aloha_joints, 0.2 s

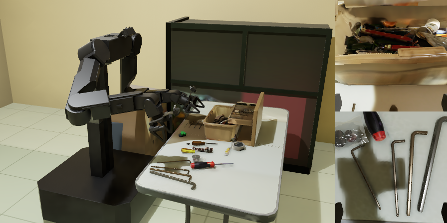R joints -29 57 40 -109 -59 -33 69, 432 -341 165, 43 3 -90, 6 -100 0, 99. L joints -5 -5 1 105 5 0 -32, 437 230 98, 92 -1 -38, -1 -100 0, 99. Camera 936 -1734 818, -32 88 -34, 94 34 0
[-0.090, -0.091, 0.025, 1.826, 0.091, -0.008, -0.558, 0.99, -0.510, 0.993, 0.692, -1.901, -1.023, -0.579, 1.210, 0.99]

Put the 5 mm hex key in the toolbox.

[-0.094, -0.093, 0.027, 1.822, 0.093, -0.010, -0.551, 0.99, -0.493, 1.000, 0.701, -1.888, -1.040, -0.520, 1.178, 0.95]
